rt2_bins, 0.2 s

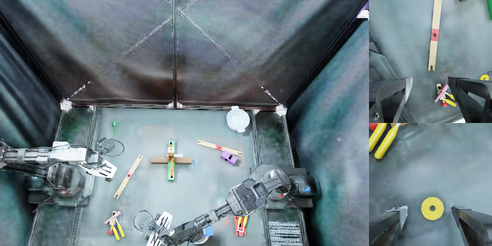R -182 85 31, 22 46 -86, 89 -45 -1, 55. L -2 272 191, -1 -14 -99, -36 -92 13, 50. Camera -253 -18 1228, 43 -3 -90, 1 -100 3

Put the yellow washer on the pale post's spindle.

0 128 129 127 128 128 128 21 128 128 128 128 128 128 46
